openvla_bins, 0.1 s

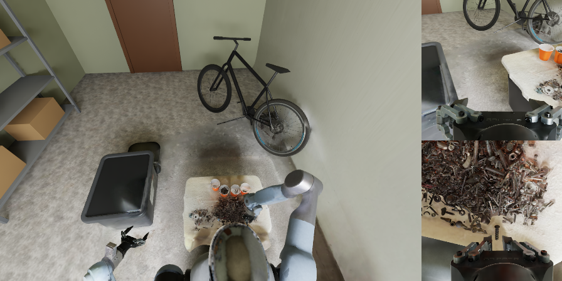R 255 564 1247, 4 74 67, 96 -21 18, 18. L -400 509 1053, 27 -21 94, 95 23 -22, 103. Camera 1356, -1 -67 -74

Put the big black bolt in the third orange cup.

129 131 131 128 128 128 47 128 128 128 128 128 128 255
